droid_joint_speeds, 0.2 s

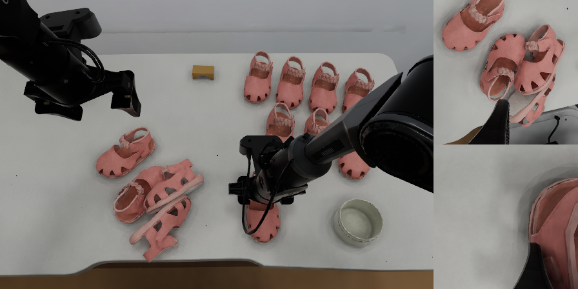R joints 45 131 -54 -55 13 100, 273 -78 42, 27 0 -96, -2 -100 -1, 56. L joints -14 88 -61 -12 53 -4, 307 184 301, 18 -24 -95, -11 -97 22, 92. Camera -8 24 712, 52 -1 -86, -3 -100 0

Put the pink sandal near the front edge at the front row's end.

[0.01, -0.15, 0.03, 0.40, 0.07, -0.40, 0.84, 0.00, 0.00, 0.00, 0.00, 0.00, 0.00, 0.07]
